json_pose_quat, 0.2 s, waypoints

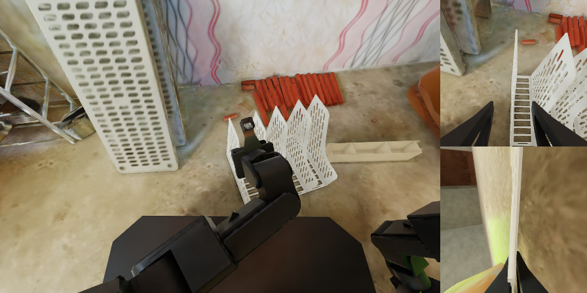R 84 -525 99, -80 -46 -38, 33 20 -92, 3. L 472 -27 283, 67 22 -71, 33 -95 2, 45. Base. Camera 219 28 771, 48 2 -88, 1 -100 -2
{"right": {"position": [0.084, -0.525, 0.099], "rotation": [0.280, -0.411, -0.722, 0.480], "gripper": 0.003}, "left": {"position": [0.472, -0.027, 0.283], "rotation": [0.054, -0.911, -0.156, -0.378], "gripper": 0.045}, "base": [0.000, 0.000, 0.000]}

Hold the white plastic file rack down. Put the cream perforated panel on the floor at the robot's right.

{"right": {"position": [0.078, -0.529, 0.094], "rotation": [0.285, -0.427, -0.711, 0.481], "gripper": 0.000}}
